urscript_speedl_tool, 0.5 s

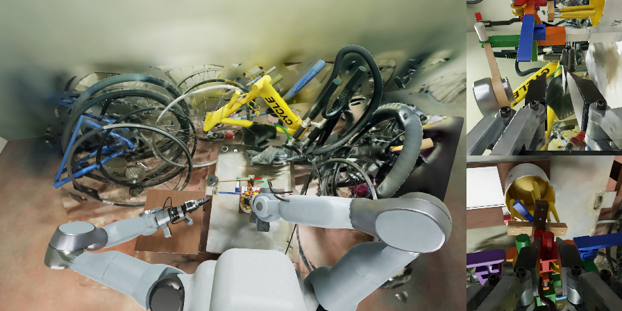R 65 951 265, -15 93 34, -99 -16 2, 16. L -132 1014 285, 92 -2 40, 0 100 3, 19. Camera 1187, -1 89 46, 100 1 0

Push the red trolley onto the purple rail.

speedl(in_tool([0.001, -0.014, 0.014, 0.00, 0.00, 0.00]), a=5) # right
rq_move(211) # right
speedl(in_tool([0.000, 0.000, 0.000, 0.00, 0.00, 0.00]), a=5) # left
rq_move(207) # left
